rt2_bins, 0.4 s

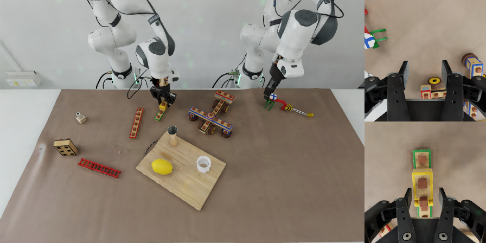R 306 -131 47, -1 2 -100, 44 90 1, 50. L 400 342 220, 0 0 -100, 77 -64 0, 49. Camera 1043 -50 897, -59 1 -81, 1 100 1

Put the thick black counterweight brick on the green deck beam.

0 158 69 140 139 112 35 7 128 128 128 128 128 128 110
